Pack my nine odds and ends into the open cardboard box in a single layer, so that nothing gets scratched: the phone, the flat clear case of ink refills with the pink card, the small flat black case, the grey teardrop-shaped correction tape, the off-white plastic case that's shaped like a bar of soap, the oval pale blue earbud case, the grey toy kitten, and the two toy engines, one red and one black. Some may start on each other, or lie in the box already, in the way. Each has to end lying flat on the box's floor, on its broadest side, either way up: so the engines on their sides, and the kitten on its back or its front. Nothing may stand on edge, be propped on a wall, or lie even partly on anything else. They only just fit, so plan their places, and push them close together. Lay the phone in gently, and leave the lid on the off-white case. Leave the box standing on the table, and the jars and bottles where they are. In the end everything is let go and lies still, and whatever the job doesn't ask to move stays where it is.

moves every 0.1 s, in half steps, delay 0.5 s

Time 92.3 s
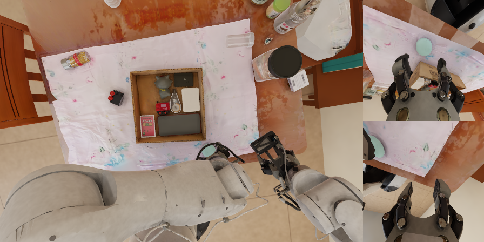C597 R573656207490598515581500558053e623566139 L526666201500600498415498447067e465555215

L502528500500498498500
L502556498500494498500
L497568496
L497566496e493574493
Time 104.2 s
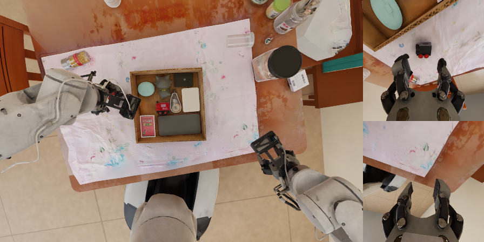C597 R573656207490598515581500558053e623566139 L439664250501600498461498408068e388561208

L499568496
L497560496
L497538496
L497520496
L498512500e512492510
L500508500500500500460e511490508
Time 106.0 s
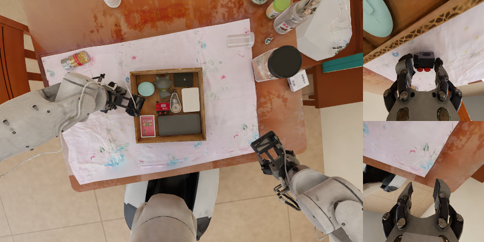C597 R573656207490598515581500558053e623566139 L440676250501600497462498407052e392564211

hold
hold
hold
hold
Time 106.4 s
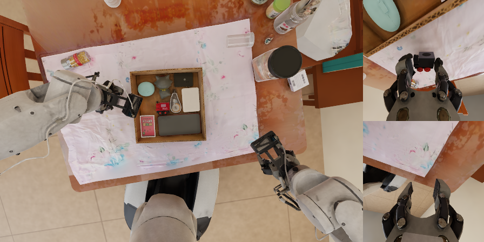C597 R573656207490598515581500558053e623566139 L439669251502600498462499407052e390560210

L514482496500496500490
L523462492500490500490
L545436491500482500490
L563420489502474500490
L573440487504472499490
L572470483502472500490
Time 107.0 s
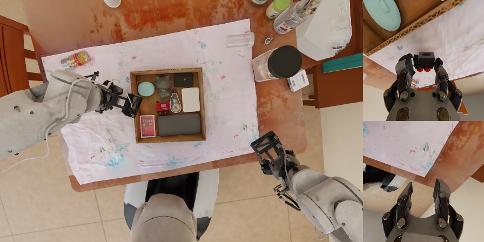C597 R573656207490598515581500558053e623566139 L440668250501600497464498407052e391558210

L554490484500480500490
L545492489500484500490
L539494490500482502490
L547498489500482500490
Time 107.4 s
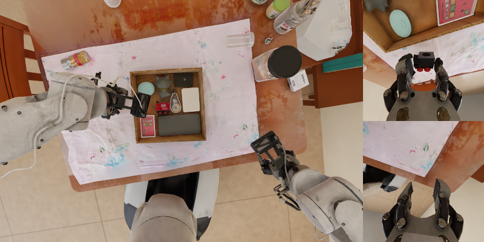C597 R573656207490598515581500558053e623566139 L451655247502600498482498402052e393554212

L551502486500480500490e526520512
L533512491500486500490e518524510
L518522495
L502544500
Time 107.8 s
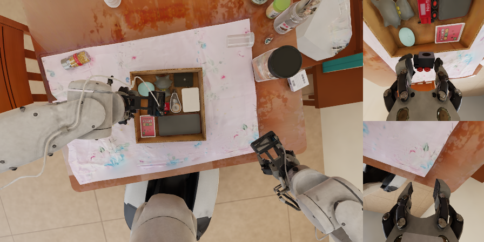C597 R573656207490598515581500558053e623566139 L462654244502600498497498400052e398554215

L500556500
L495550497
L496542499
L496536503
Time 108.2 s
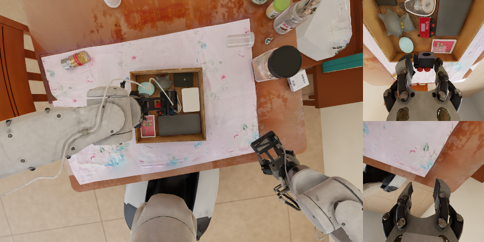C597 R573656207490598515581500558053e623566139 L469655242503600498506498400052e402557217

L496534501
L498520500
L498516498e500518498
L496516501e500518498
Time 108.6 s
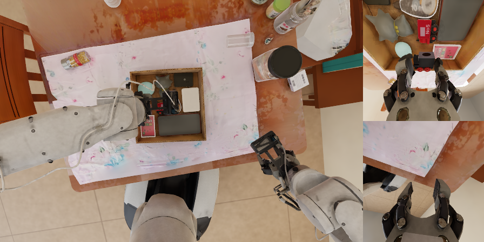C597 R573656207490598515581500558053e623566139 L469665242503600498506498400052e404562218

L496518501
L497514505
L498512502
L498514500
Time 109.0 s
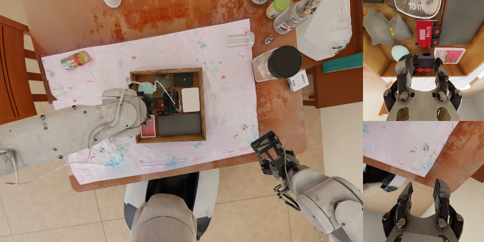C597 R573656207490598515581500558053e623566139 L469669242503600498506498400052e406564218

L498514500
L498510500
L498504500
hold
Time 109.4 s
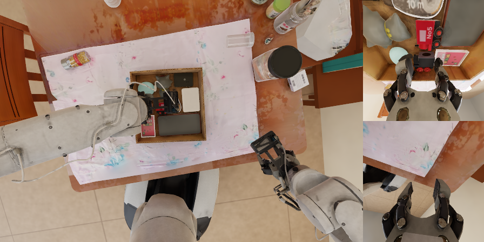C597 R573656207490598515581500558053e623566139 L469672242503600498506498400052e406567218

hold
hold
hold
hold
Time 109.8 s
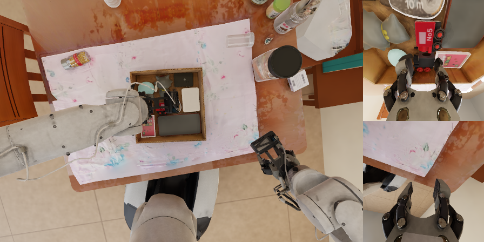C597 R573656207490598515581500558053e623566139 L469674242503600498506498400052e407568218

hold
L498500500500500500514
L498500500500500500506
hold
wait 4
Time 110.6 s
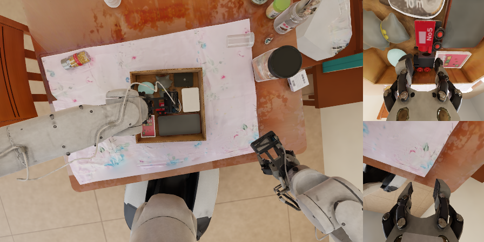C597 R573656207490598515581500558053e623566139 L469674242503600498506498400059e407568218

L500488500
L500476500
L500458502
L503444504
L479430497
L452420491
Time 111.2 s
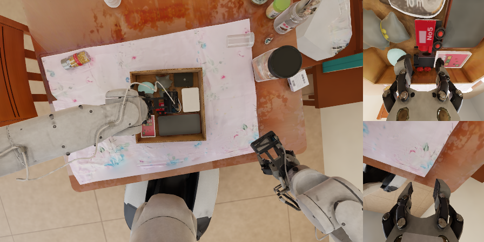C597 R573656207490598515581500558053e623566139 L469674242503600498506498400058e406567218

L435446485
L435474485e431496458
L430490480e434504453
L459494486
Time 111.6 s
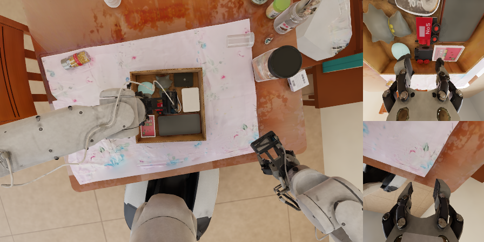C597 R573656207490598515581500558053e623566139 L468666241502600498506498400058e403563217

L462496488
L454496487
L448496488
L462496490
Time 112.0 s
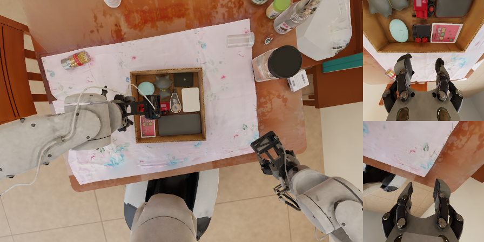C597 R573656207490598515581500558053e623566139 L453657238502600498506498400058e389558209

L471496492
L477496493
L479498493
L483498494
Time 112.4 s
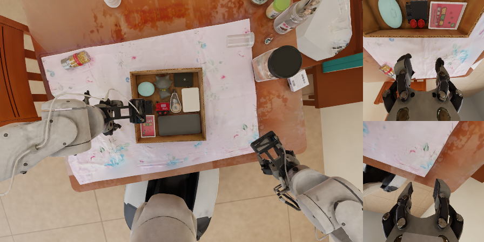C597 R573656207490598515581500558053e623566139 L444656235502600498506498400058e382558203

L485498496
L488498498
L488498498
L487498496
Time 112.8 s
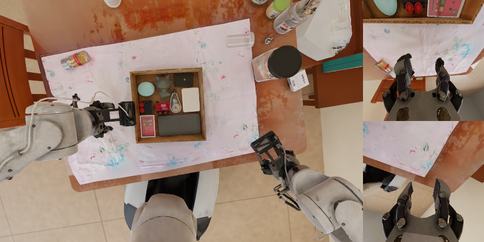C597 R573656207490598515581500558053e623566139 L439655234503600498506498400058e378557199

L491498497
hold
hold
hold
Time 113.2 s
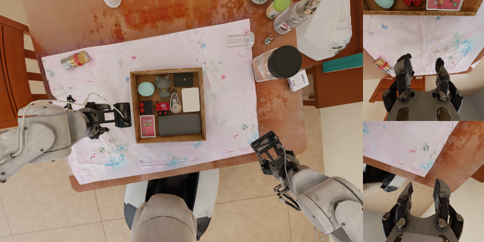C597 R573656207490598515581500558053e623566139 L436655233503600498506498400058e376557196

hold
hold
hold
hold
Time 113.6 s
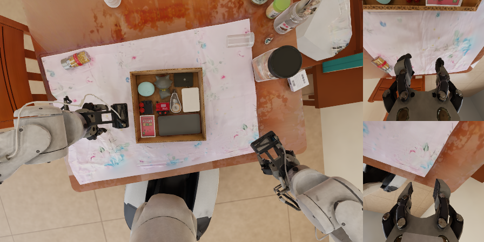C597 R573656207490598515581500558053e623566139 L435655233503600498506498400058e375557195

hold
hold
hold
hold
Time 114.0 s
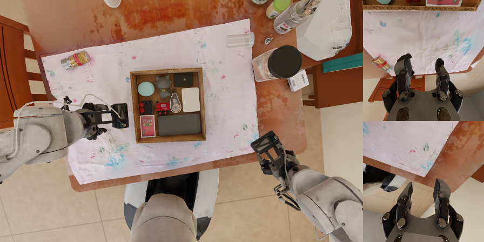C597 R573656207490598515581500558053e623566139 L435655233503600498506498400058e375557195

hold
hold
hold
hold
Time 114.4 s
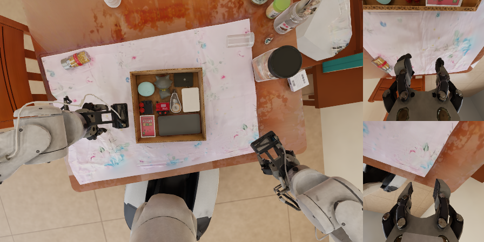C597 R573656207490598515581500558053e623566139 L435655233503600498506498400058e375557195

done
